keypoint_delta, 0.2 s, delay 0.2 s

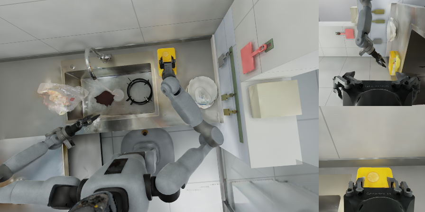R -3 1080 368, -5 64 76, 100 0 6, 56. L -413 979 -7, 86 0 52, 0 100 0, 102. Camera 1191, -5 100 5, 100 5 0

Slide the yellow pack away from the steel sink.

R492511580505524476496525475 L500500500500495500500504500
